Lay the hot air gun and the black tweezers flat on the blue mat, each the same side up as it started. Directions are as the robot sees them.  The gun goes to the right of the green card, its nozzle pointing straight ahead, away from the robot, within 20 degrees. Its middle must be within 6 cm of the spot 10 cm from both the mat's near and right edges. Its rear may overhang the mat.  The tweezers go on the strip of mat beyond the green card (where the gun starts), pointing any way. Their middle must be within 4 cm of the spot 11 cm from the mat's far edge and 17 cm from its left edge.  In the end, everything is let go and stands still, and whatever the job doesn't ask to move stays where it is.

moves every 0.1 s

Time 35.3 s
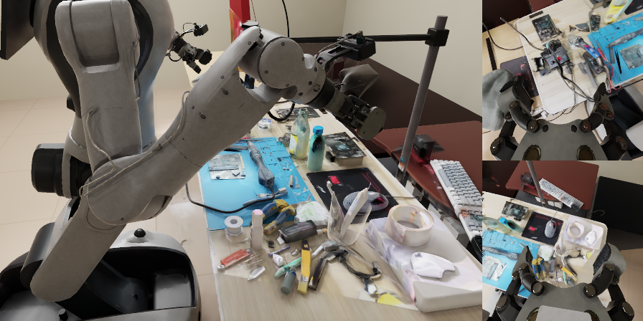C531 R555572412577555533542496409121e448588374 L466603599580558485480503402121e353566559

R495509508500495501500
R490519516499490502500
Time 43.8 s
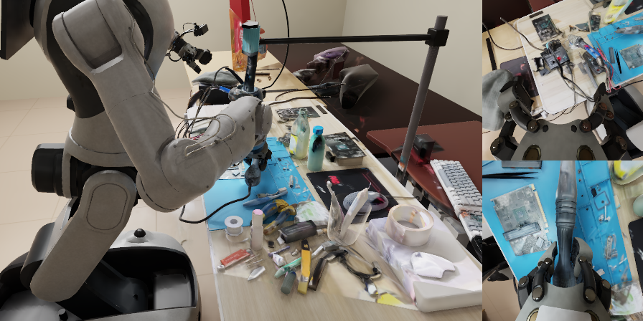C531 R507643485514583555597499478027e466584379 L466603599580558485480503402121e353566559

R486502483499518501490
R486501483500518501490
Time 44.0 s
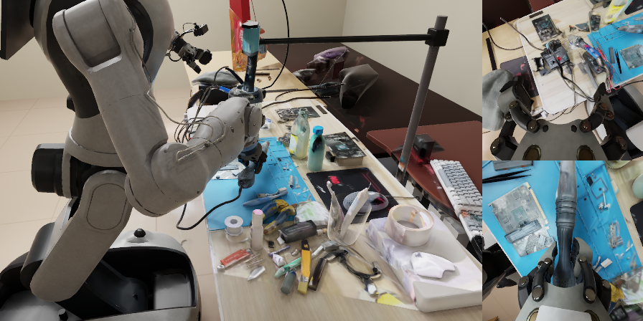C531 R505643482521583552593499464027e462584376 L466603599580558485480503402121e353566559

R486502483500518500490
R486502484500518500490
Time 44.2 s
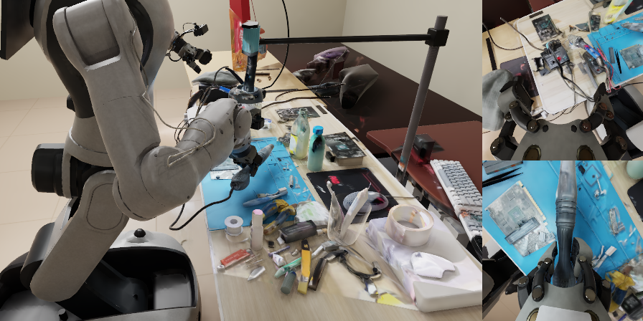C531 R503643479528583549588499452027e458584374 L466603599580558485480503402121e353566559

R486502485500518501490
R486501485500518501490e477505495
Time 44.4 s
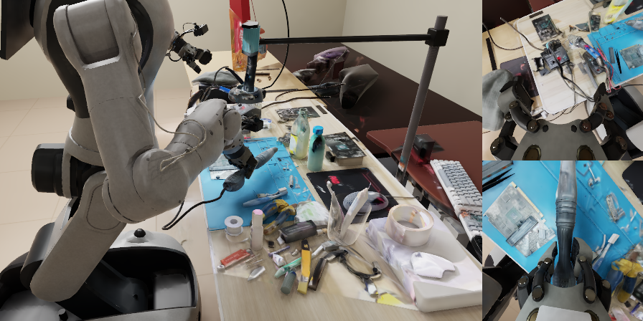C531 R502643476534583544580499440027e454585372 L466603599580558485480503402121e353566559

R486502485500518501490e477506496
R485502486500518501490
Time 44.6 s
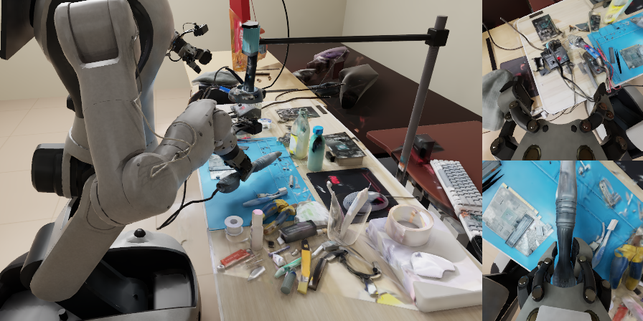C531 R500643472540583539571499429027e450586372 L466603599580558485480503402121e353566559

R485501486500518501490
R485501487500518501490
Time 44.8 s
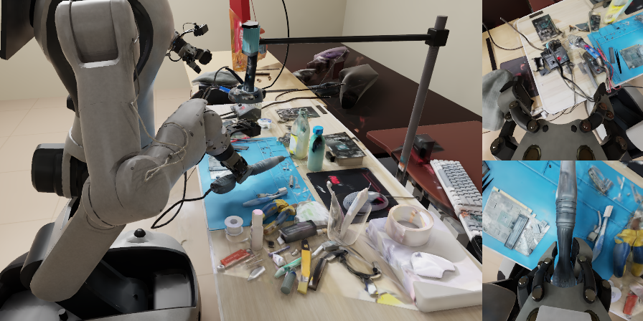C531 R499643469546583533560498420027e447587371 L466603599580558485480503402121e353566559

R484502487500517501490
R484502487501517501490e470510506
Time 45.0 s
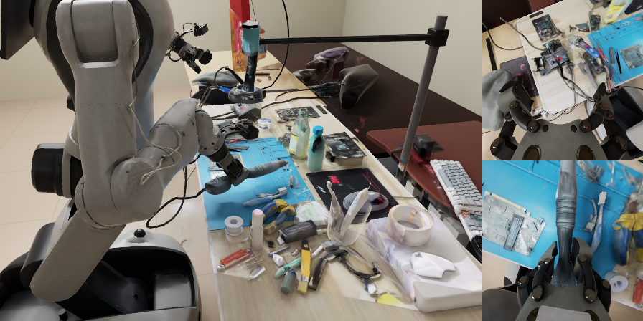C531 R497643465550583527550498413027e443588372 L466603599580558485480503402121e353566559

R485503487500518501490e464512509
R487509490500515502490
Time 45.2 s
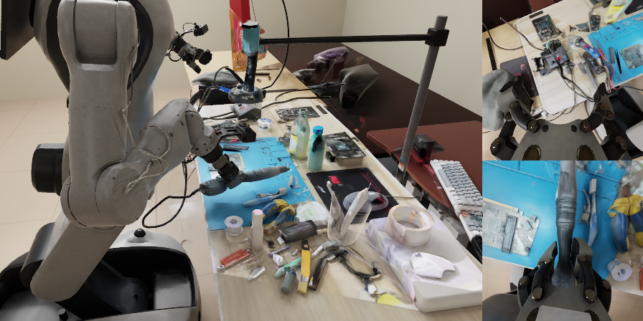C531 R494643463552583520538498408027e437590374 L466603599580558485480503402121e353566559

R490512496501509501490
R495511495500506500490e473505508
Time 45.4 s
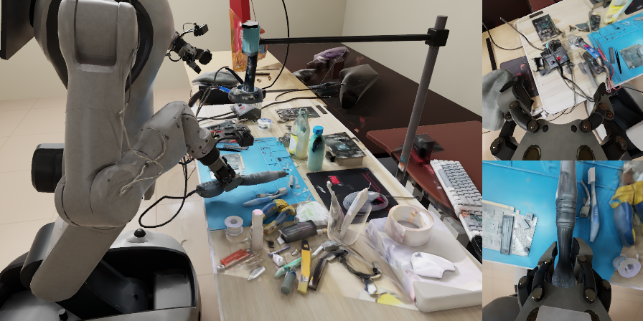C531 R493645462553583518533499406027e433591375 L466603599580558485480503402121e353566559

R496508496500504500490e472506509
R495508498
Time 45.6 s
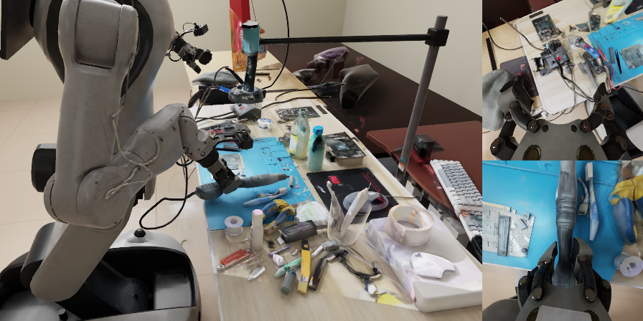C531 R493647461553583517531499405027e428592377 L466603599580558485480503402121e353566559

R497508500
R499507500e480503509
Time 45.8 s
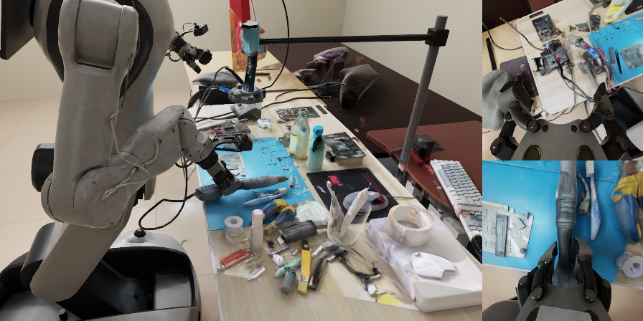C531 R493648461554583517531499405027e426593378 L466603599580558485480503402121e353566559

R499507500e475504512
R497508499
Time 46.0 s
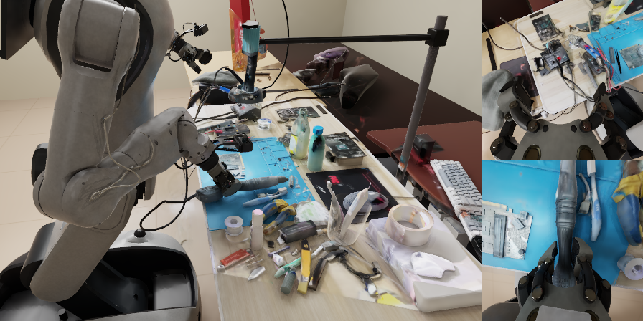C531 R493649461554583517531499405027e422593380 L466603599580558485480503402121e353566559

R497507500
R499503500e489501506
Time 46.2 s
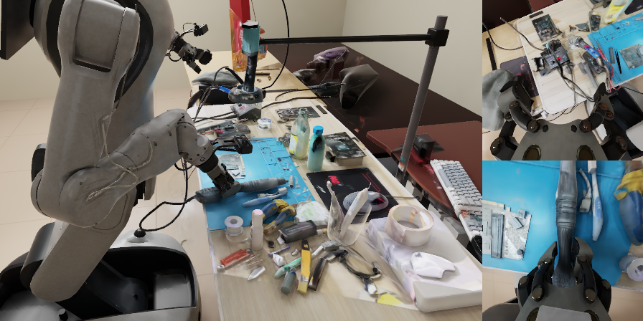C531 R493650461554583517531499405027e420593381 L466603599580558485480503402121e353566559

Re489501506
R498502499
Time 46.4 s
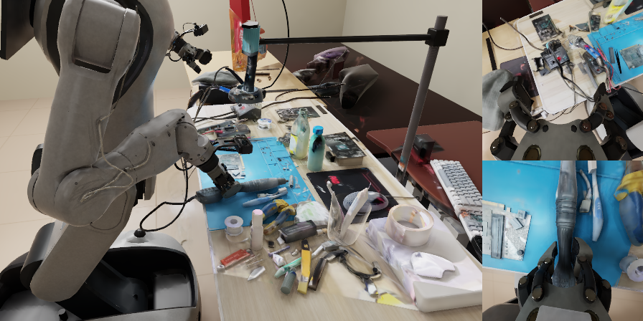C531 R493650461554583517531499405027e419594382 L466603599580558485480503402121e353566559

R498501500
hold
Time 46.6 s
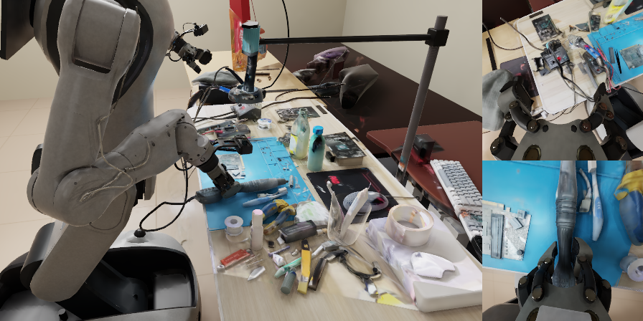C531 R493650461554583516530499405027e418594382 L466603599580558485480503402121e353566559

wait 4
R499501500500500501524
R499501500500500500524
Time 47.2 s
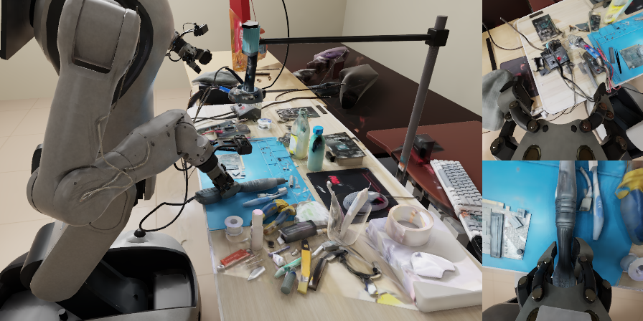C531 R492650461553583516531499405037e418594382 L466603599580558485480503402121e353566559

R500500500500500500521
R500500500500500500505
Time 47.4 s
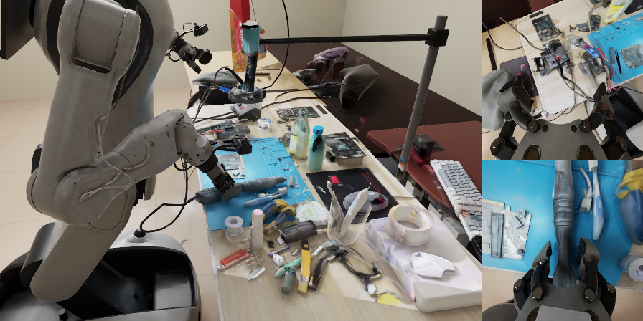C531 R492650461553583516531499405049e418594382 L466603599580558485480503402121e353566559

hold
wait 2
R501488500
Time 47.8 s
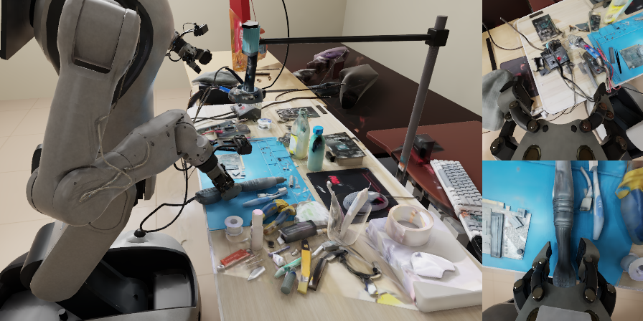C531 R492650461553583516531499405050e418594382 L466603599580558485480503402121e353566559

R501477500
R506465497e495500502
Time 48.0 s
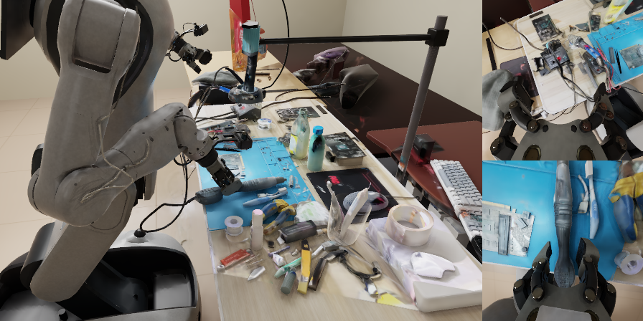C531 R493645461553583516531499405050e419594382 L466603599580558485480503402121e353566559

R511461494501499498500e493500503
R523463486503501495512
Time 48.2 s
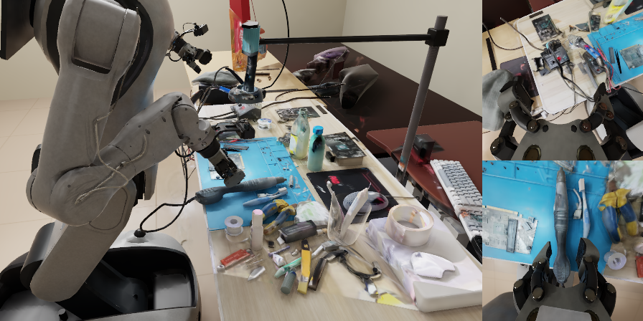C531 R495637459554582518531500405052e418594382 L466603599580558485480503402121e353566559

R531469480503501493512
R529477479501501493512
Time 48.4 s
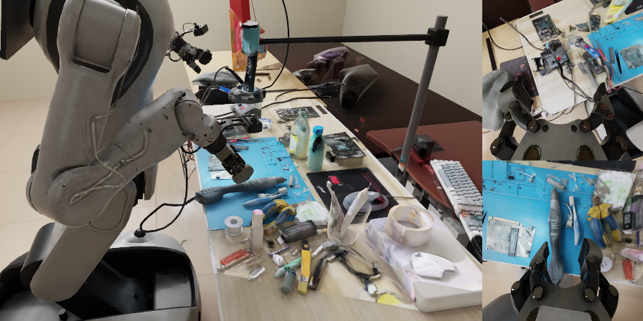C531 R501631456558579519531500405062e419592379 L466603599580558485480503402121e353566559

R523482483500500495506
R513491491
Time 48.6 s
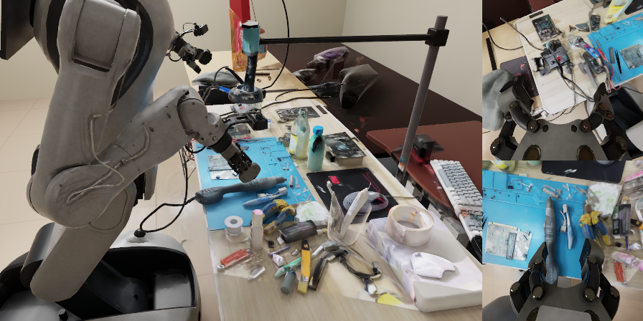C531 R505628453560577519531500405065e420592378 L466603599580558485480503402121e353566559

R506496495e497500500
Re495500502
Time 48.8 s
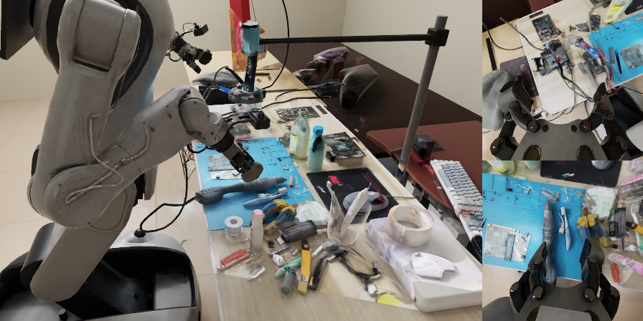C531 R506628452561577519531499405066e420591378 L466603599580558485480503402121e353566559

hold
hold
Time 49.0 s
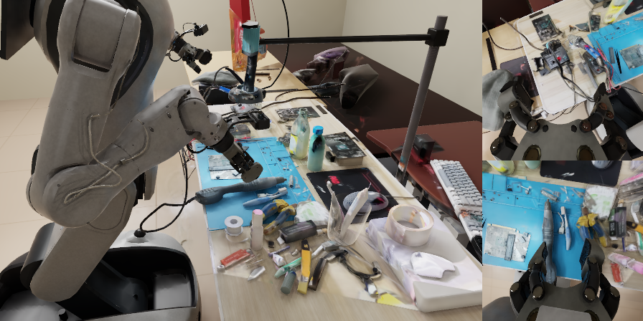C531 R506628452561577519531499405066e419592378 L466603599580558485480503402121e353566559

hold
L491503489499501503492
L482507479497502505492
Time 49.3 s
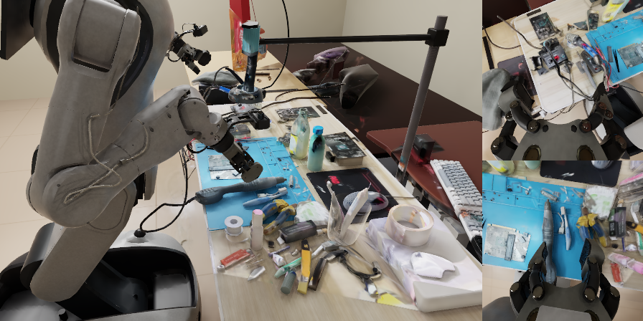C531 R506628452561577519531499405066e419592378 L464604596578560484478502402117e352564558

L478509472496502507482
L479509470496502509486e481464498
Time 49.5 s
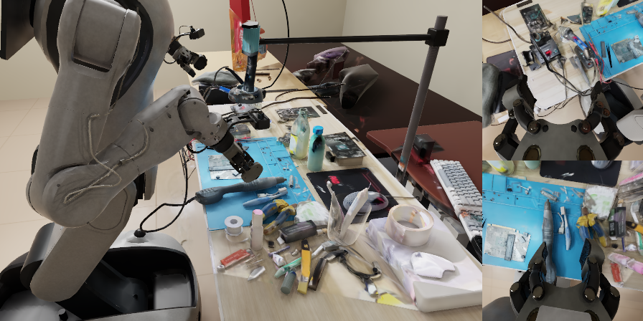C531 R506628452561577519531499405066e419592378 L460606591575563481478498403106e348560556

L480508468495502510491e482459502
L485507477497503507500
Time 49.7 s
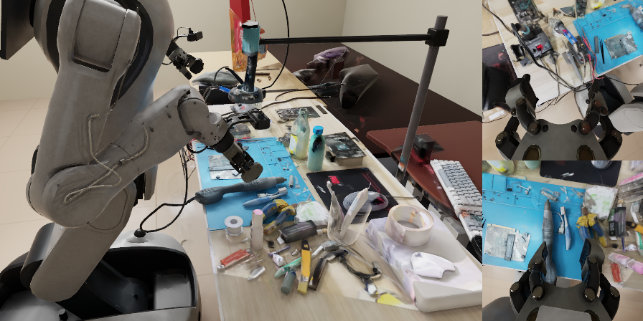C531 R506628452561577519531499405066e419592378 L457607585571567478476494403101e345553556

L489508478497503507487
L489511471495503508487e494478504
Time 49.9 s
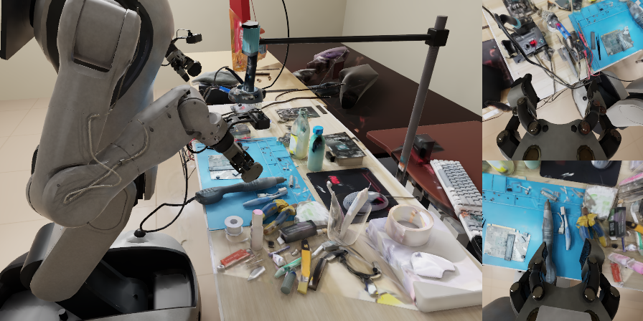C531 R506628452561577519531499405066e419592378 L454609581567570476475490404094e344550556

L487512464494503510491e494477505
L491508477497502507500
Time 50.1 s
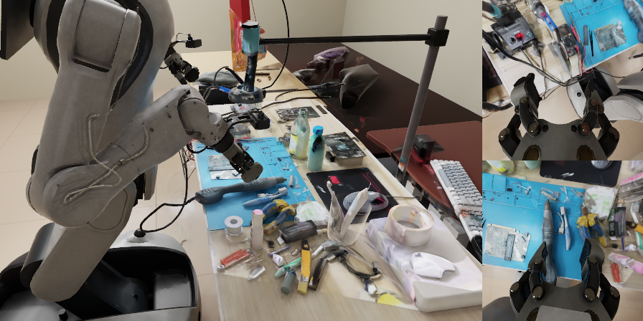C531 R506628452561577519531499405066e419592378 L452611575562573472475486404089e343546557

L495510477497503506486
L496515471496503508486
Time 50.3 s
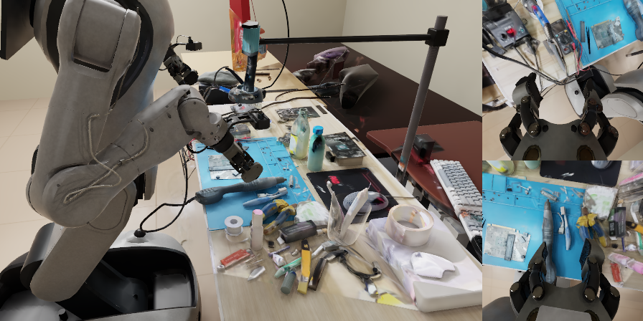C531 R506628452561577519531499405066e419592378 L451614571558576470474483405080e343545558

L496517464495504509491
L498509476497503505500
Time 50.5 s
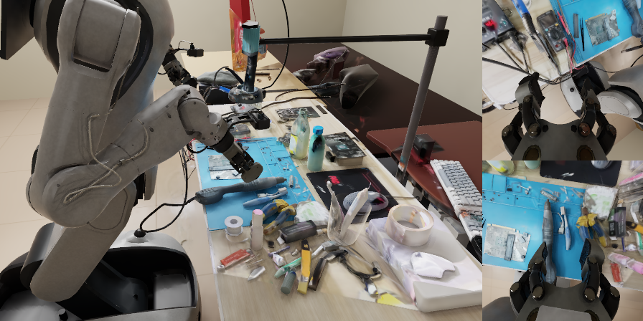C531 R506628452561577519531499405066e419592378 L450616565554578467473479406076e344545560

L502512478498502504486e504511502
L506518475499501505486e507517506
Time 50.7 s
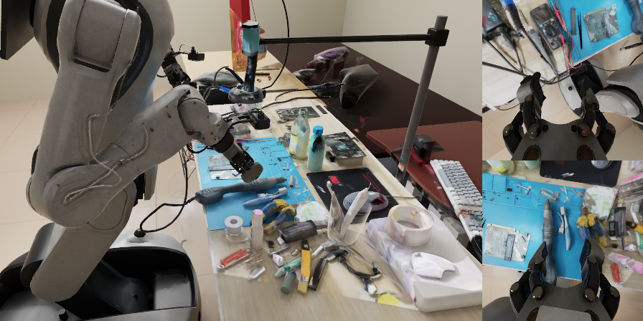C531 R506628452561577519531499405066e419592378 L450620561550580466474477406067e345547561

L510519467498502505491
L506511478498503503500
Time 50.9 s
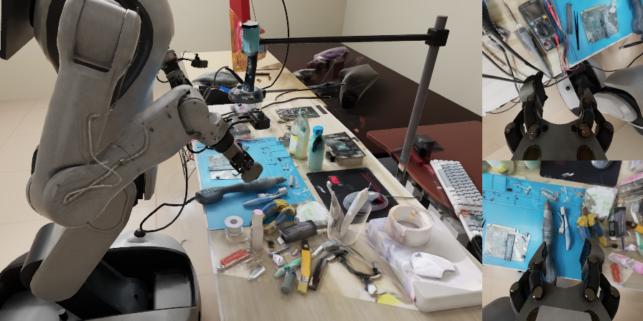C531 R506628452561577519531499405066e419592378 L452623555547581465473475407062e347550563

L510512480500502502487
L515518479502501503487
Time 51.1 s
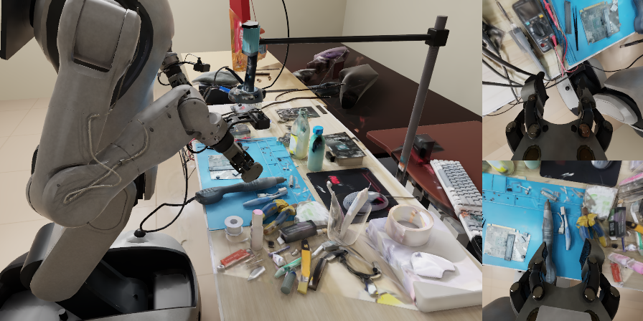C531 R506628452561577519531499405066e419592378 L454626553546582466474476406055e349552565

L518519471501502503492
L512511480
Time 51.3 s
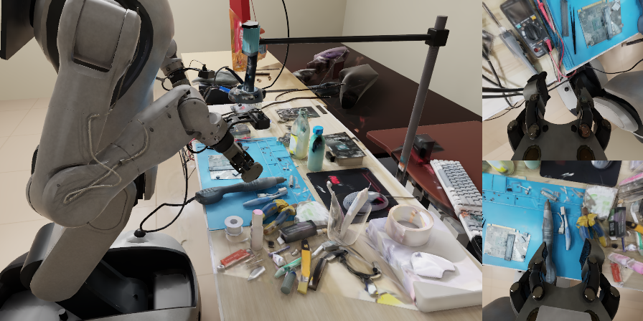C531 R506628452561577519531499405066e419592378 L457630548544583466473476407050e352557568

L514511482502500501488
L519516482506499502488
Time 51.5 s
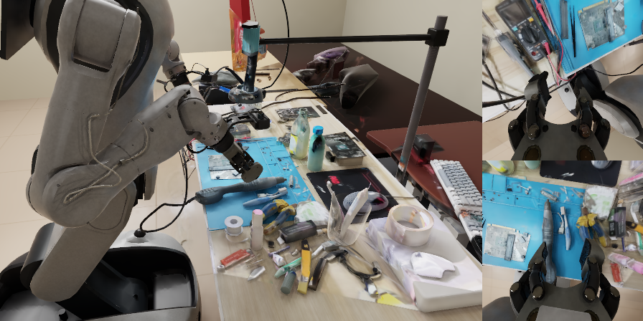C531 R506628452561577519531499405066e419592378 L460633545543585470475479405044e355560569

L523517474506500501492
L516510482
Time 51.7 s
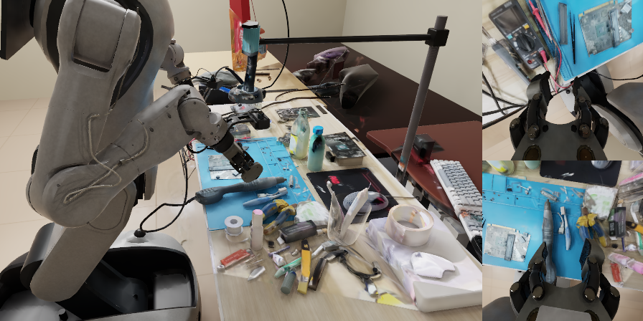C531 R506628452561577519531499405066e419592378 L464636541543586474476483405039e359566570

L516508481504500500488
L519511483507499501488
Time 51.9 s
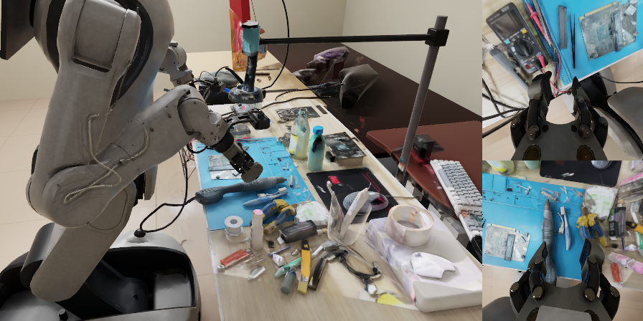C531 R506628452561577519531499405066e419592378 L467638539542588478477487404032e363570570

L520509477505500500492
L518508483505499499500
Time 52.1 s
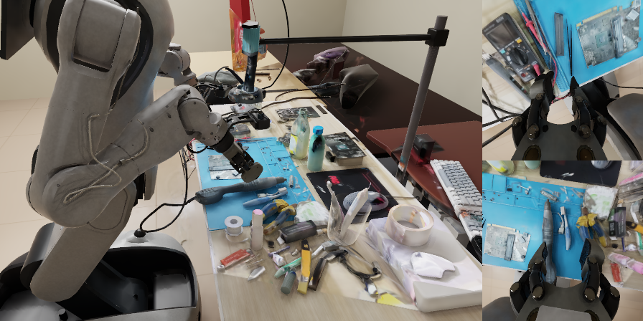C531 R506628452561577519531499405066e419592378 L471640535543589483477492403028e367575569

L511505488
L508504489502500500493
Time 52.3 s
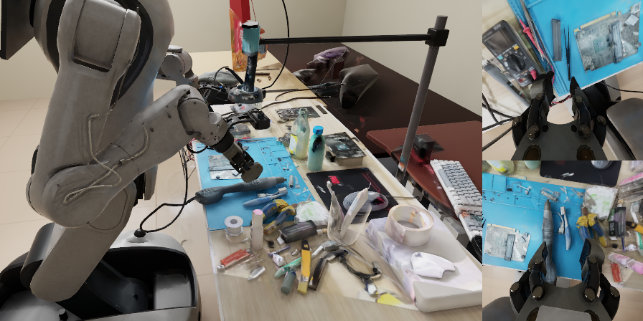C531 R506628452561577519531499405066e419592378 L473641533543589484478494403027e370578568

L507504492503500500493
L507504490503500500495
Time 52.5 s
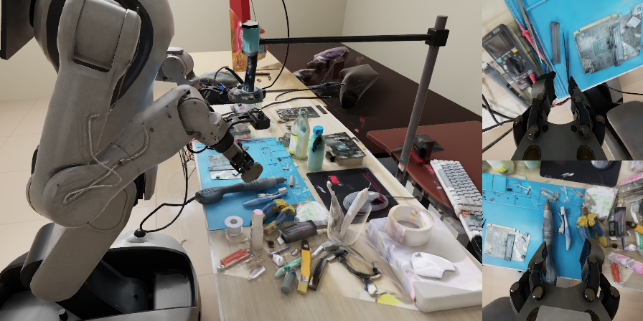C531 R506628452561577519531499405066e419592378 L474641532543589487478496403022e372581567

L505504493
L504503493501500500500
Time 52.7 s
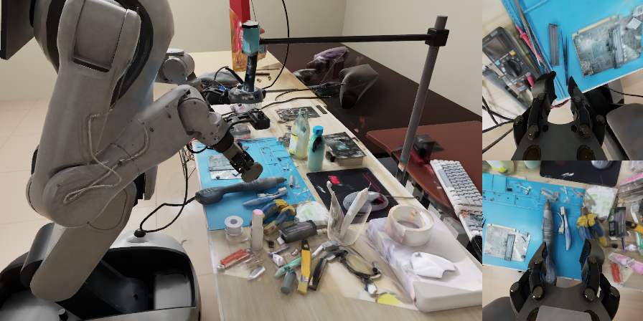C531 R506628452561577519531499405066e419592378 L475642530543589488478497402021e373582566

L504502496502499500500
L503502495
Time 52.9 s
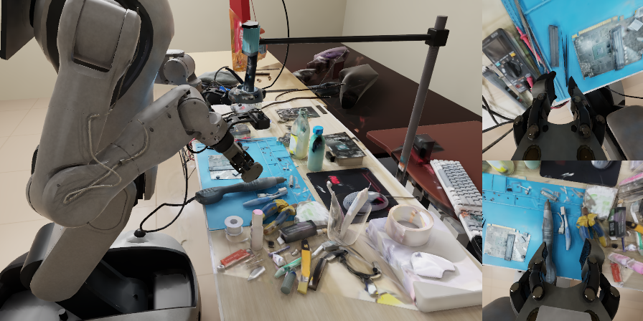C531 R506628452561577519531499405066e419592378 L476642530543590490479499402021e374583565

L503502495501500500500
L503502496
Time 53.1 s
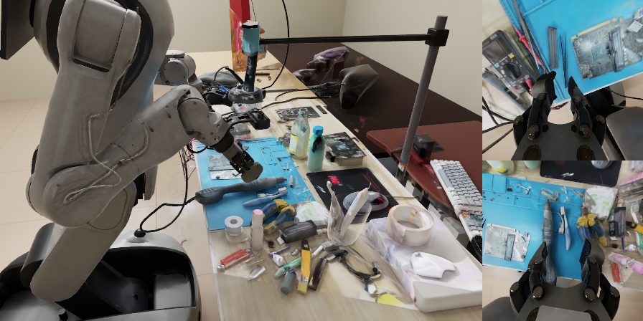C531 R506628452561577519531499405066e419592378 L476643529543590490479500402021e375584565

L503502496501500501500
L501501498
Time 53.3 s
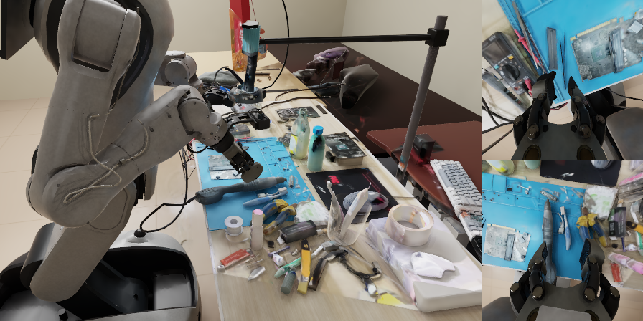C531 R506628452561577519531499405066e419592378 L477643528543590491479500402021e376585564

L501501498
hold
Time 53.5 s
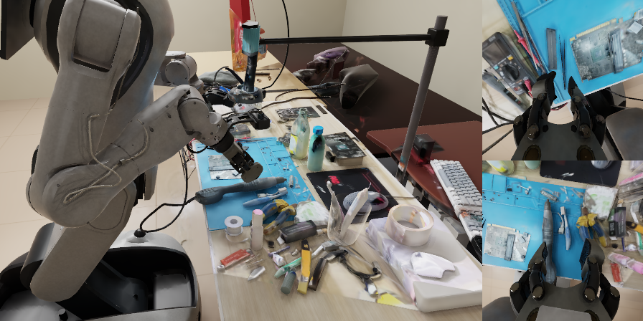C531 R506628452561577519531499405066e419592378 L477643528543590491479500402021e376585564

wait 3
L498509499501499502500
L496516499501498503500
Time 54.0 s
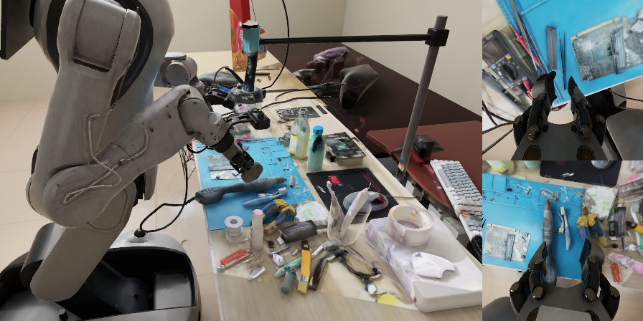C531 R506628452561577519531499405066e419592378 L477645528541591492480501402021e377586563

L496517497500498503500
L498509498
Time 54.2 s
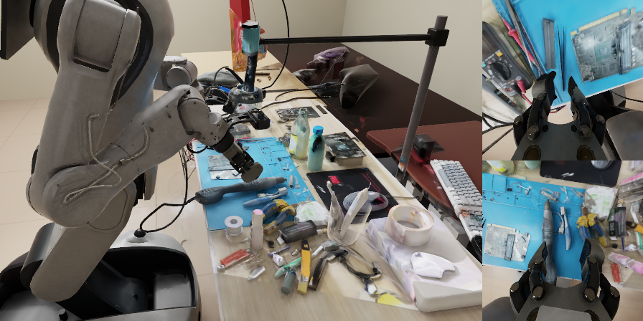C531 R506628452561577519531499405066e419592378 L476648528540592493481500402021e377586562

L500507499500500501500
L500508500
